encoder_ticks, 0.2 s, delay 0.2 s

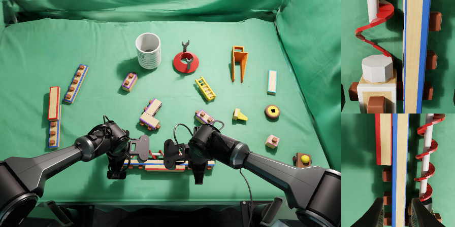R joints 51 91 -55 2 59 -41, 165 -88 75, 0 0 -100, 100 -2 0, 24. L joints -45 94 -46 6 50 46, 185 144 32, -2 1 -100, -100 3 2, 99. Camera 0 0 851, 38 -2 -92, -2 -100 1
2628,3078,1428,2071,2718,1585,24,1539,3114,1525,2113,2612,2566,99

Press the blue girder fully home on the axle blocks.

2626,3077,1417,2070,2734,1589,22,1543,3129,1544,2126,2567,2556,99
